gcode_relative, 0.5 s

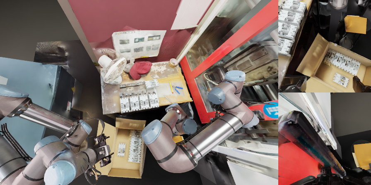R 42 -650 352, -59 -33 -74, -4 92 -39, 0. L -8 131 292, 6 -35 -93, -98 -18 0, 88. Camera 76 -3 974, 31 -14 -94, -17 -98 8

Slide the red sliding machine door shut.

T1 G91 G1 X-28.5 Y0.9 Z-0.5 A-1.0 B0.1 C-2.8 S0.0
